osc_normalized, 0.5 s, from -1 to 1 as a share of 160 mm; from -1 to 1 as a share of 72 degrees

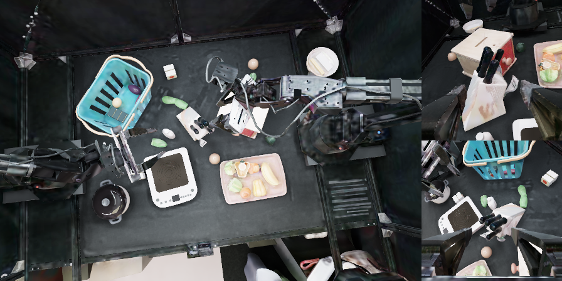R 68 -82 246, 8 65 -75, 86 -43 -28, 55. L 14 87 218, 27 -95 -18, -95 -23 -21, 55. Camera -117 -45 898, 17 -2 -98, -12 -99 0

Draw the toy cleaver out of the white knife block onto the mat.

[0.272, 0.336, -0.313, -0.410, 0.233, -0.210, -1.00, 0.006, -0.319, -0.300, 0.154, -0.206, 0.205, -1.00]
